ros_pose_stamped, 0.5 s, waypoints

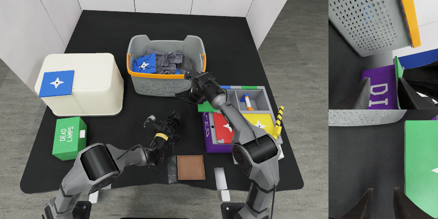R 442 -141 158, 30 1 -96, 1 -100 -1, 23. L 390 -68 134, 90 -39 -18, 3 -37 93, 30. Camera -4 -7 857, 50 -2 -87, 1 -100 2
right_pose: {position: {x: 0.4418, y: -0.1413, z: 0.1575}, orientation: {x: -0.989, y: -0.003, z: -0.150, w: 0.004}}
right_gripper: {position: 0.0226}
left_pose: {position: {x: 0.3897, y: -0.0683, z: 0.1343}, orientation: {x: 0.703, y: 0.309, z: 0.434, w: 0.471}}
left_gripper: {position: 0.0301}

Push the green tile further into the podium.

right_pose: {position: {x: 0.4476, y: -0.1419, z: 0.1518}, orientation: {x: -0.987, y: -0.003, z: -0.159, w: 0.000}}
right_gripper: {position: 0.0215}
left_pose: {position: {x: 0.4088, y: 0.0907, z: 0.1674}, orientation: {x: 0.755, y: 0.140, z: 0.595, w: 0.238}}
left_gripper: {position: 0.0305}
